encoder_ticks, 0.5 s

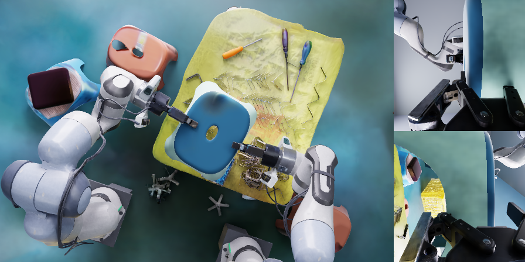R joints 1 7 -7 -144 83 85 -61, 406 -76 276, -4 100 1, 0 -1 100, 88. L joints 33 15 -30 -134 -74 90 58, 427 62 276, -18 -98 -2, 3 1 -100, 46. Camera 410 51 1592, 0 0 -100, 33 -94 0
2057,2122,1966,405,2996,3018,1353,88,2424,2220,1702,523,1204,3067,2710,46

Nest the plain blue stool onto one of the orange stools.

2056,2122,1963,407,2993,3020,1352,88,2427,2221,1702,525,1207,3061,2701,6
